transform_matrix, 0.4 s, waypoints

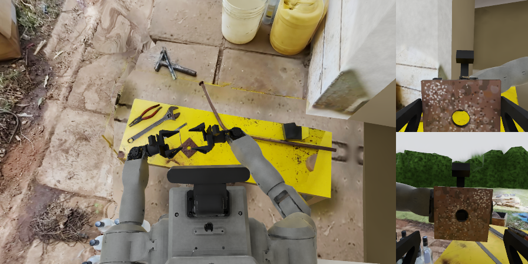R 469 50 144, -17 96 23, 99 17 1, 88. L 458 113 165, 21 -93 31, -98 -21 2, 80. Camera -1 21 1383, 38 0 -93, -1 -100 -1
right matrix: 0.034 0.986 -0.165 0.469 -0.228 0.169 0.959 0.050 0.973 0.005 0.231 0.144; gripper: 0.088
left matrix: -0.045 -0.978 0.206 0.458 0.312 -0.209 -0.927 0.113 0.949 0.023 0.315 0.165; gripper: 0.080

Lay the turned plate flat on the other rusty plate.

right matrix: 0.040 0.986 -0.163 0.465 -0.228 0.168 0.959 0.069 0.973 -0.001 0.231 0.143
left matrix: -0.055 -0.977 0.204 0.459 0.331 -0.210 -0.920 0.115 0.942 0.017 0.335 0.170; gripper: 0.064
